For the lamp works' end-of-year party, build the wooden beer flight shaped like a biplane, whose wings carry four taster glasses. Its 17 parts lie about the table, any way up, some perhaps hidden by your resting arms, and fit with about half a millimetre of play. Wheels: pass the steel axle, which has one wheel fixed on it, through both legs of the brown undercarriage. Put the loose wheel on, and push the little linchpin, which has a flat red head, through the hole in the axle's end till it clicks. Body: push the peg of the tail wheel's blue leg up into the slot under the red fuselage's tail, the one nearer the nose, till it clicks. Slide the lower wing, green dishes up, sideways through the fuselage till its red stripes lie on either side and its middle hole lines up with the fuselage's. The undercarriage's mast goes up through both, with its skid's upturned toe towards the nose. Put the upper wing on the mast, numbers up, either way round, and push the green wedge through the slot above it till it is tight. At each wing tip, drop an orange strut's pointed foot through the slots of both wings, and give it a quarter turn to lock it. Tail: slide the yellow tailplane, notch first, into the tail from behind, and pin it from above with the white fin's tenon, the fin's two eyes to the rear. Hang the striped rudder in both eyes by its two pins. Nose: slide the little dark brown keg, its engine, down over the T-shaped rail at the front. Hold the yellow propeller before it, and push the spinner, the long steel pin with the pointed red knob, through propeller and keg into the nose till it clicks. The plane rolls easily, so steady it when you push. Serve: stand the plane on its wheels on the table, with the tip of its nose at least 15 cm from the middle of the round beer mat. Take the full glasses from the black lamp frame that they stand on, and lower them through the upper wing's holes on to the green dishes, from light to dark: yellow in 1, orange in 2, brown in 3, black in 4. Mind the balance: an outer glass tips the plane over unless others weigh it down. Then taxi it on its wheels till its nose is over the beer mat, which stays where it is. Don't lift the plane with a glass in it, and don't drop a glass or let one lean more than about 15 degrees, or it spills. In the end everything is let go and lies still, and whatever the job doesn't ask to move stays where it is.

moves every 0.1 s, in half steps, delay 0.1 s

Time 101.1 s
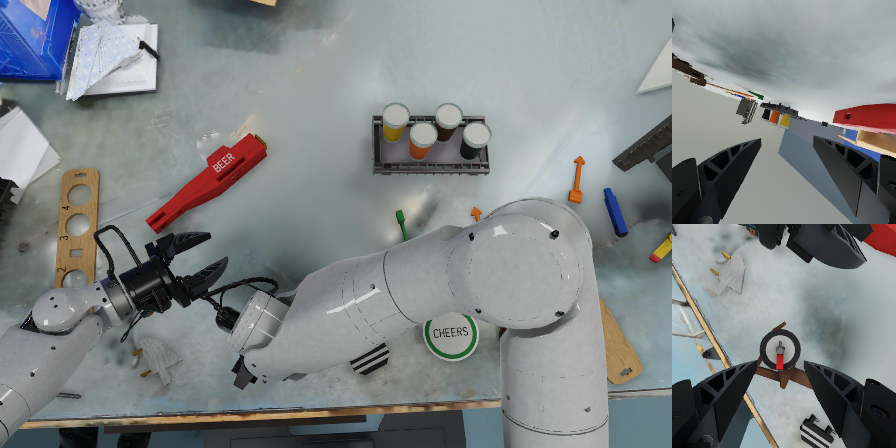C570 R469734283480597511548501588059e542622287 L448735328581523553442530576074e382673230

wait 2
L504500500e500500502
L508504505496500498500e501504508
L515506511494502496500e505508518
L523508518492504495500e508510529
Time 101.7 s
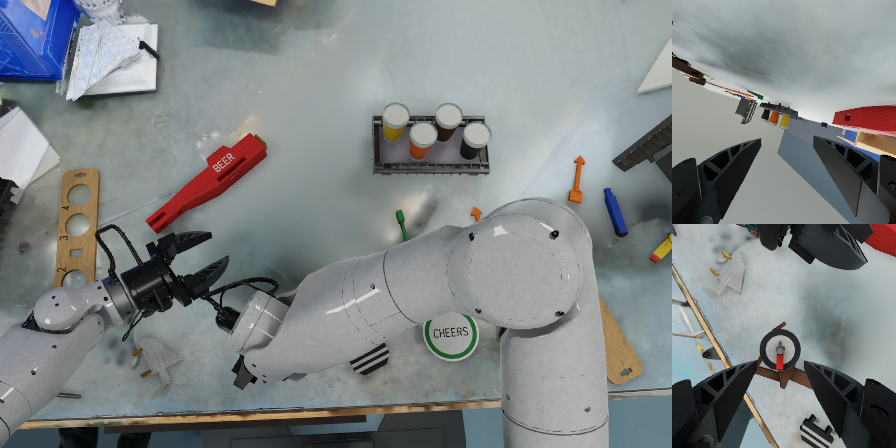C570 R469734283480597511548501588059e542622287 L449736328582523553443533575074e382673232

L530508524492504495500e509508537
L534506528492506497500e513504547
L538506533490508499500e514500555
L537502541490510501500e518492563
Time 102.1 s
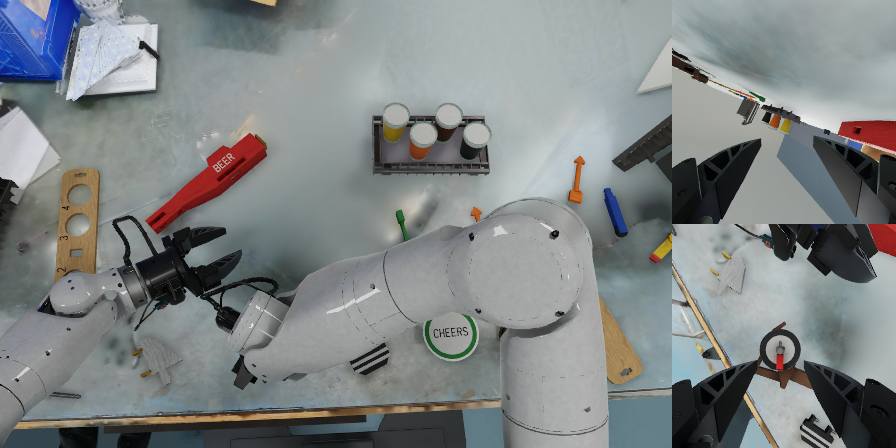C570 R469734283480597511548501588059e542622287 L455740333584525548446540574074e385674240

L537498543492510505500e521484568
L529494548493510512500e521472570
L516488551493510516500e523460570
L502480556495510518500e525450568
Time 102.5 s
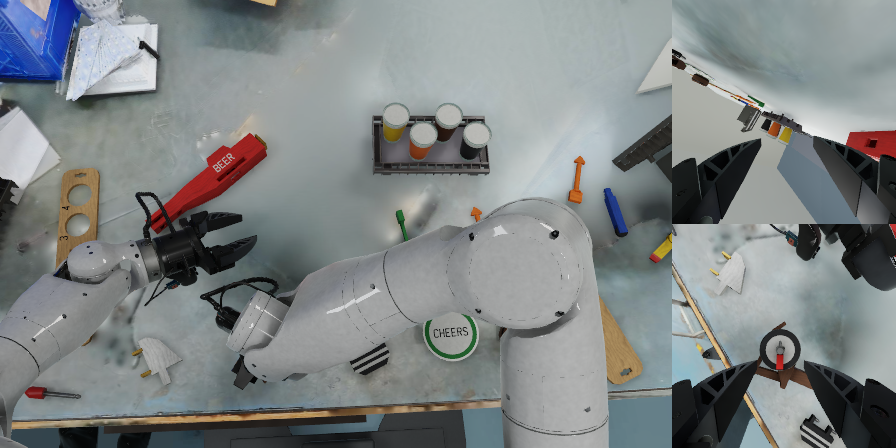C570 R469734283480597511548501588059e542622287 L460741341585534540448542574074e389669253

L490472561498508522500e528440564
L473466564500506526500e526432556
L461456565502502528500e527428546
L449448565504500526500e526426536
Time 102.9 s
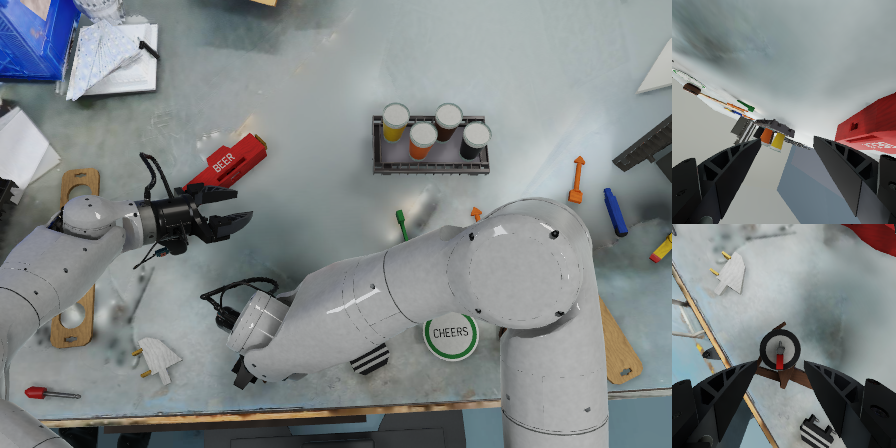C570 R469734283480597511548501588059e542622287 L456736352580549535445535576074e394658264

L446444560504498526500e522430526
L444444554504496524500e519438517
L451444545507496519500e517446511
L462456531505496514500e512458505
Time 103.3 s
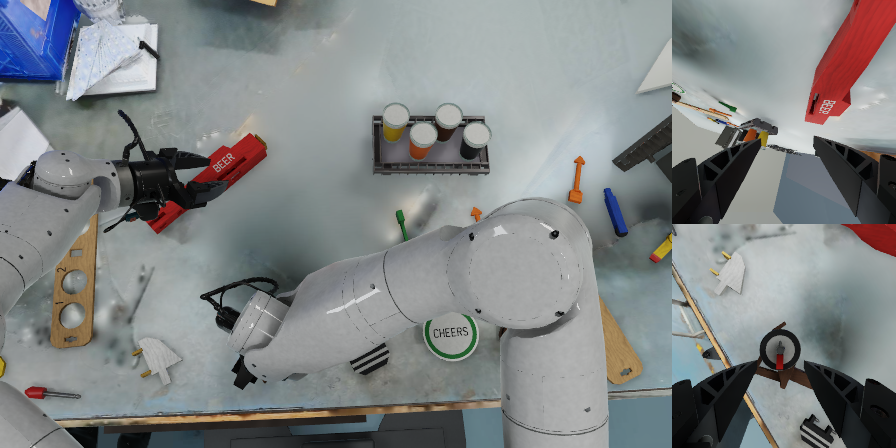C570 R469734283480597511548501588059e542622287 L444726363570560539438524575074e398646268

L477472518503496510500e508474503
L491488509e504490500
hold
hold
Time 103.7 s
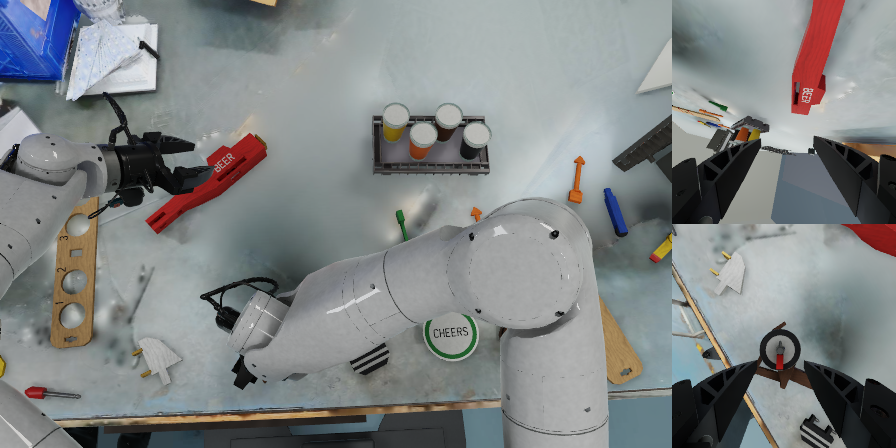C570 R469734283480597511548501588059e542622287 L441722365567562541436520574075e400641270

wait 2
L500534498493500512500e515496515
L488602495485498543500e547486541
L467638490483498569500e574476557
L465602488490502559500e567478547
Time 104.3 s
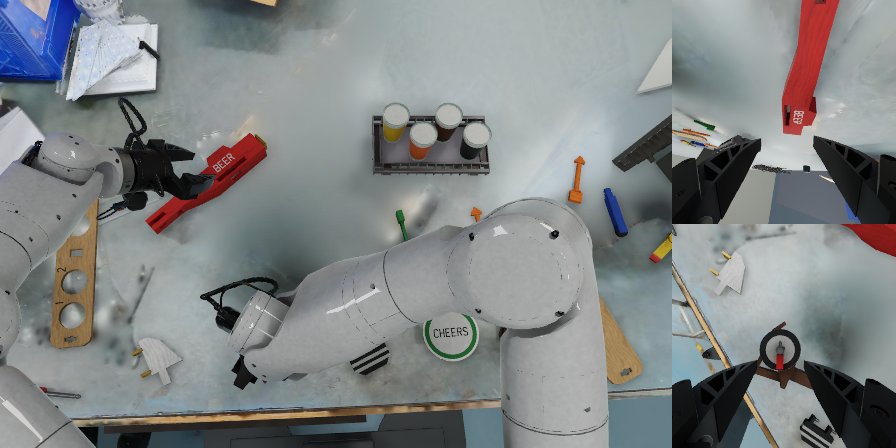C570 R469734283480597511548501588059e542622287 L437740364545581537430507571075e405640274

L482540495496504528500e533490520
L496508500498502506500
L498498500
hold
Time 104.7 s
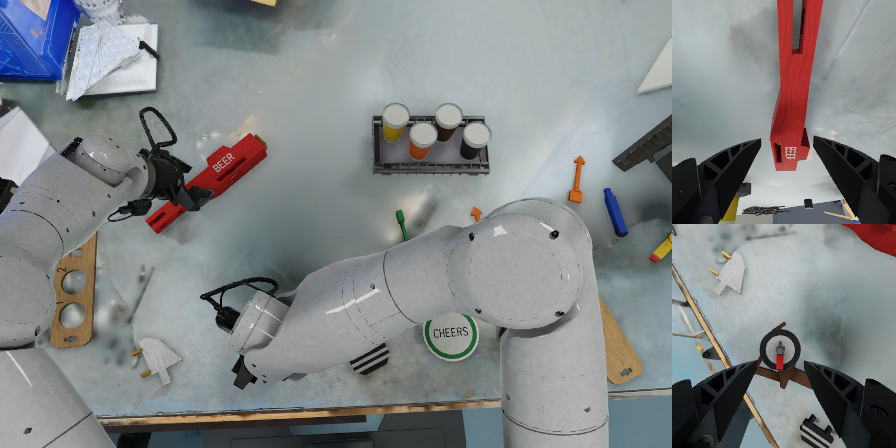C570 R469734283480597511548501588059e543621287 L435745364536587534431500572075e411638278

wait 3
R502498504500502504500e510496501
R505490514497506514500e530490498
R512480525494510524500e557480494
R520468535494514534500e581472488
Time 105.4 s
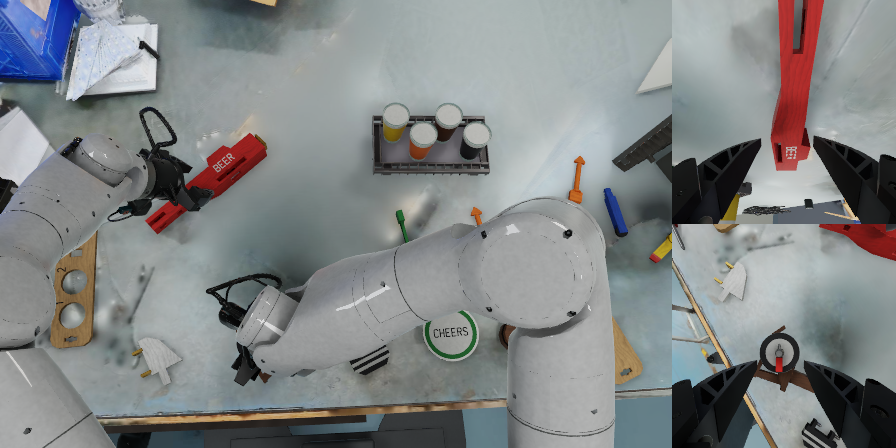C570 R469732286470595509551507586059e549619286 L435745364536587534431500572075e411638278

R522452534491516543500e600470479
R520434525490514551500e612472470
R517418513492508556500e615478462
R514404497492504558500e611486456
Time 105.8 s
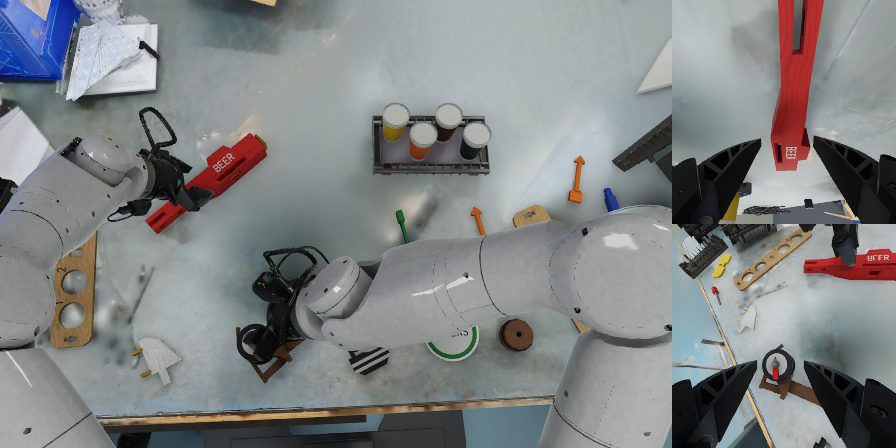C570 R471718291438578507549532581059e569615281 L435745364536587534431500572075e411638278

R513400485494500556500e601494453
R512406477497498550500e585502456
R510424477497498540500e565506464
R507452482498498524500e540506477
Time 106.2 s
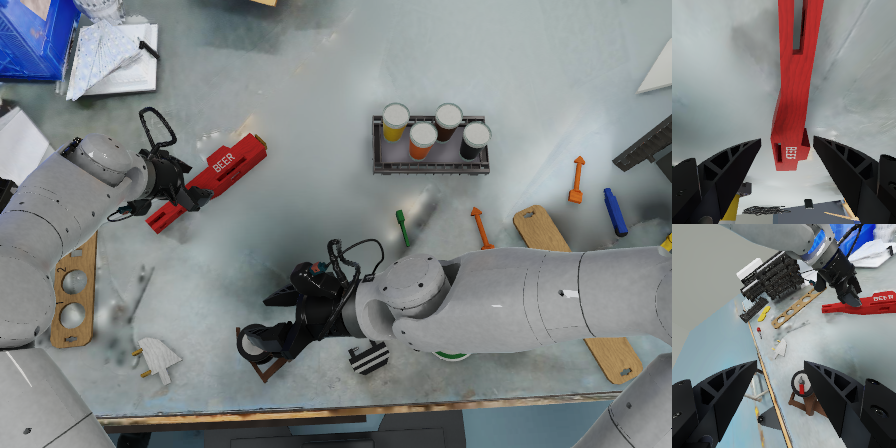C570 R472698287414550504533549581059e585613273 L435745364536587534431500572075e411638278

R505482492499498510500e517502491
R502496498
hold
hold
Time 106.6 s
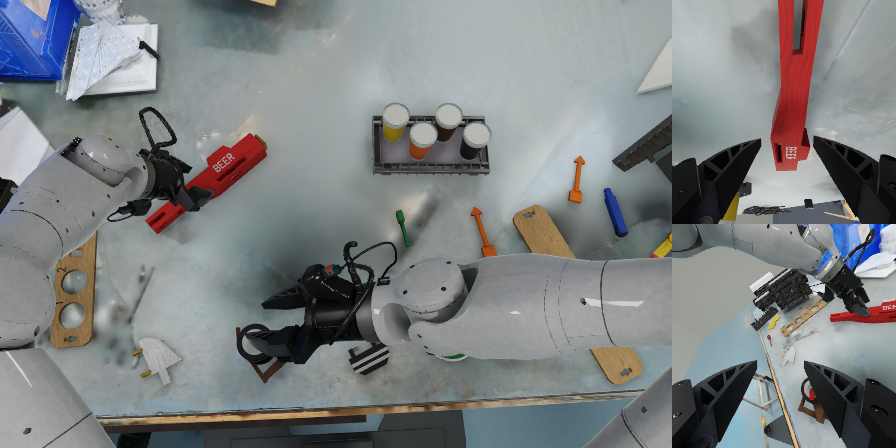C570 R473696286412547503530551581059e589614271 L435745364536587534431500572075e411638278

hold
R506500506500504500500e504500496
R517498521500508500500e515502489
R535498539502514500500e532506478
R554498556502520502500e548512467
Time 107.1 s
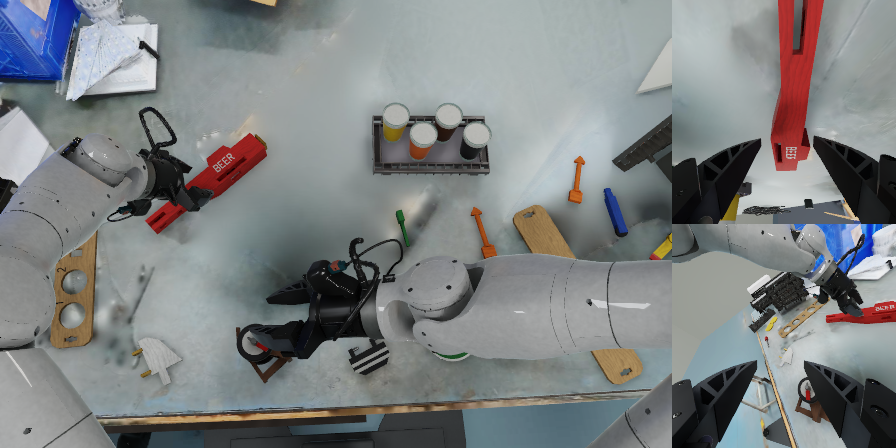C570 R476696290412546508534550580059e593615268 L435745364536587534431500572075e411638278

R570496567500526502500e561520458
R583496572500532504500e570528447
R593498573499536508500e575540437
R598504563495536512500e577554431
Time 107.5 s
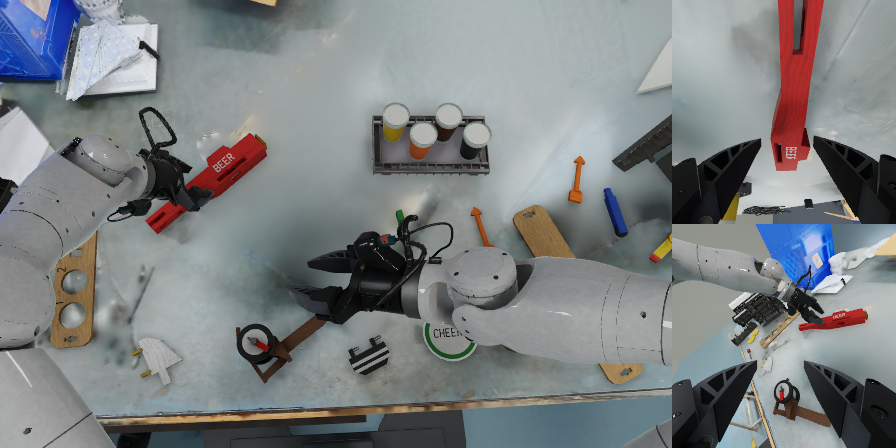C570 R492695305414544527548551571059e605621258 L435745364536587534431500572075e411638278

R597508553493536514500e575568425
R588514538491534517500e569582425
R573520521486532523500e559596424
R552526508484528527500e547608427
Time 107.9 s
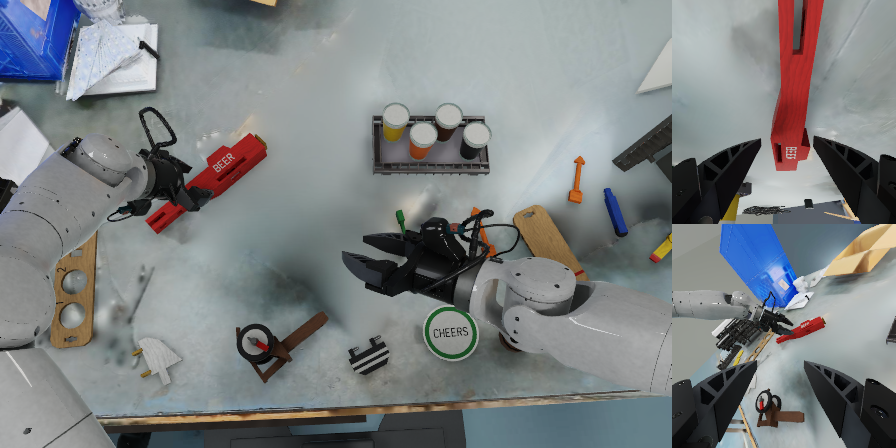C570 R511698313418536545557561555059e618637244 L435745364536587534431500572075e411638278

R526528494484522529500e535618434
R501526482482516531500e520624443
R476522474482510533500e505626452
R448514466484504535500e490628465
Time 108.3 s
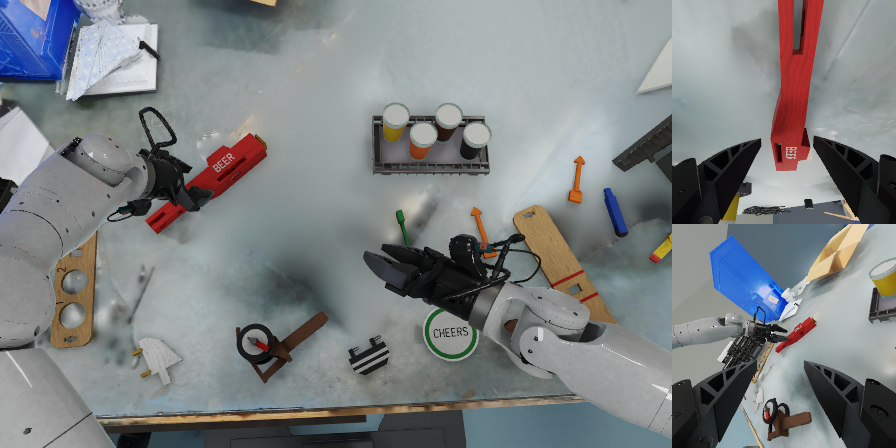C570 R512703311418525551549577540059e623660232 L435745364536587534431500572075e411638278

R437504462486500535500e480622473
R423492457488494533500e471612484
R417482456490492529500e465600492
R417474456492490528500e460588499
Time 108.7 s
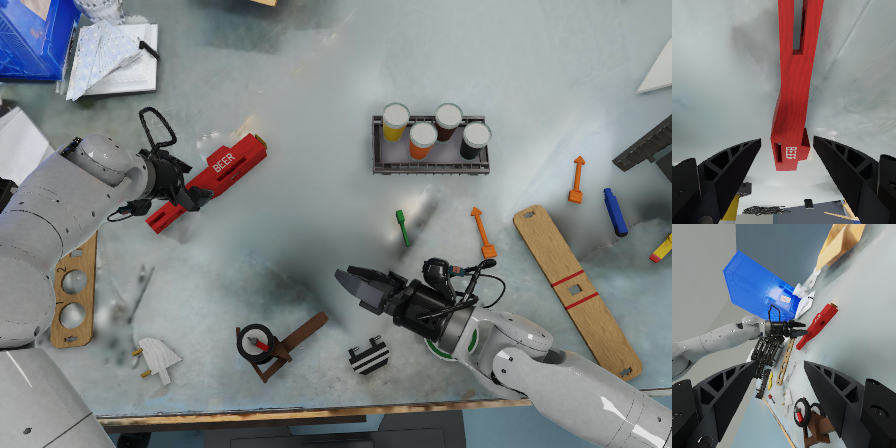C570 R498703303413510548529589534059e619682228 L435745364536587534431500572075e411638278

R425472457494490524500e462574501
R438472464497490520500e466558504
R452476471497492516500e474540506
R471484484499494508500e484524505
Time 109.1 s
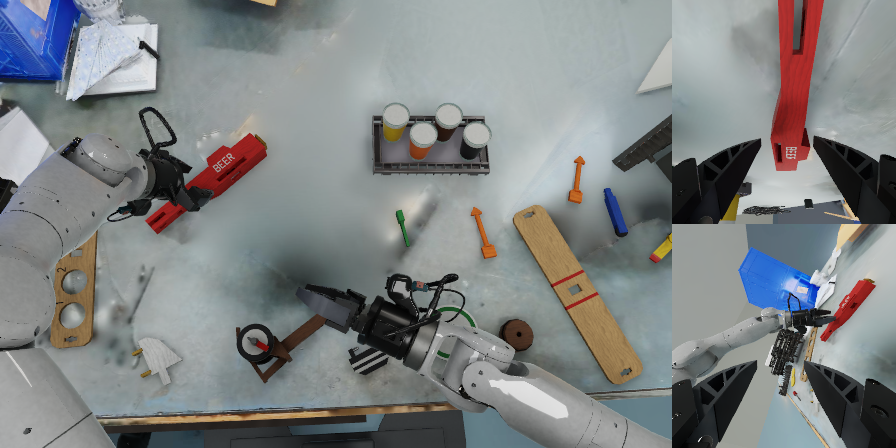C570 R485698296409499542514594532059e613694228 L435745364536587534431500572075e411638278

R488494493e494510502
hold
hold
hold
